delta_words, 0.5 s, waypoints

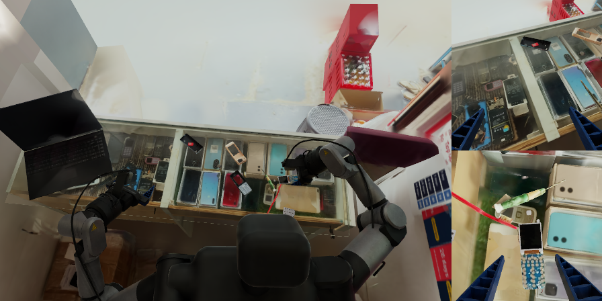R 266 1121 414, -37 93 -1, -4 -1 100, 64. L -344 991 343, 33 60 72, 91 -1 -41, 101. Camera 1172, -2 90 43, 100 2 0

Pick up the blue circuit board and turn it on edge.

R left 6 down 10 away 3 tipnear 1 ccw 1 close 1
